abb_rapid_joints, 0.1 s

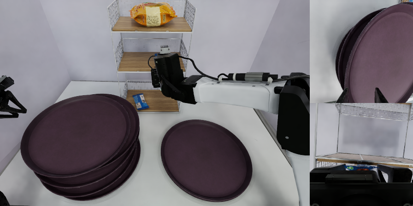R joints 48 124 102 2 43 9, 490 -30 255, 97 6 -26, -8 99 -8, 62. L joints 28 80 75 -77 30 10, 268 444 227, 33 -36 -87, 18 -88 44, 33. Camera -84 5 589, 75 0 -66, 1 -100 1
T_ROB_R: MoveAbsJ [47.7,124.2,102.1,2.1,43.0,8.8], vmax, fine, tool0;
T_ROB_R: g_MoveTo 62.1;
T_ROB_L: MoveAbsJ [27.7,80.4,75.2,-76.5,29.6,10.3], vmax, fine, tool0;
T_ROB_L: g_MoveTo 32.9;

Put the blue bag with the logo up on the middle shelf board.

T_ROB_R: MoveAbsJ [46.1,125.8,103.3,9.4,43.7,9.4], vmax, fine, tool0;
T_ROB_R: g_MoveTo 46.1;
T_ROB_L: g_MoveTo 33.8;
